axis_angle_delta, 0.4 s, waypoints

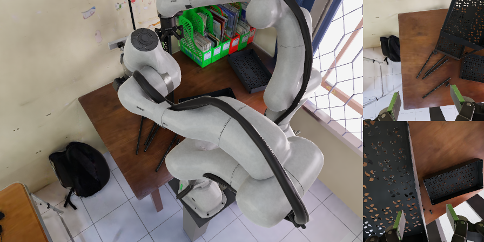R 606 -50 381, -14 0 -99, -49 -87 7, 75. L 347 292 534, 48 1 -88, 3 -100 0, 87. Camera -285 499 1219, 46 -32 -83, -57 -82 -1

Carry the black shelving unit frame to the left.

right position: 0.5 0.8 -5.1; rotation: -0.16 0.92 0.35 0.2; gripper: 3.2
